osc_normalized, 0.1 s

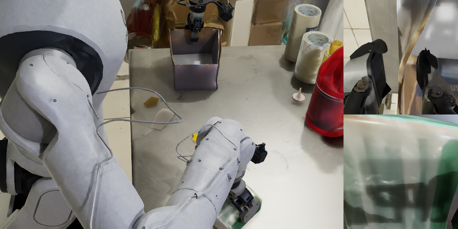R 356 -169 27, 17 13 -98, 63 -77 0, 120. L 362 500 84, -7 9 -99, -3 -100 -9, 28. Camera 146 -758 874, 8 73 -68, 99 -11 0

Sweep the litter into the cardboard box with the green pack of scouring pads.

[0.003, 0.000, -0.012, 0.000, 0.000, 0.000, -0.99, -0.018, 0.006, -0.001, 0.001, -0.088, -0.012, 0.48]
